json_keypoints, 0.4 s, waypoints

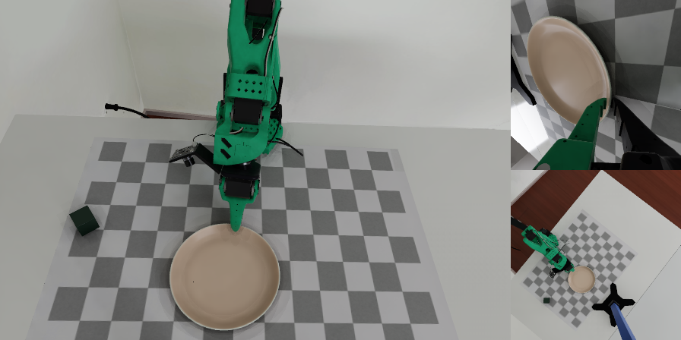R 173 -12 26, 51 -3 -86, -86 7 -51, 4. Camera 415 -10 469, -61 4 -79, -3 100 7
{"arm": {"points": [112.2, -8.4, 129.0, 183.8, -12.6, 32.0, 163.2, -11.0, 19.7]}}

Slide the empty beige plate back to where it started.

{"arm": {"points": [113.1, 10.0, 129.3, 183.4, 15.7, 31.7, 166.3, 14.6, 21.3]}}
